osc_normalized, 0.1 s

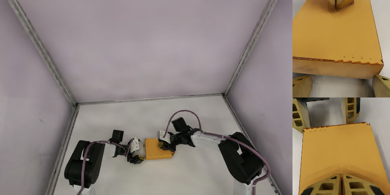R 347 -15 53, 9 74 -66, 99 -12 1, 0. L 332 85 16, 5 -86 -50, -100 -7 1, 66. Camera -41 63 884, 68 -2 -73, -7 -100 -3

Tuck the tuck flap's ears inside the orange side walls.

[0.004, 0.000, 0.000, 0.000, 0.000, 0.000, 1.00, -0.009, -0.005, -0.002, 0.000, 0.000, 0.000, -0.43]
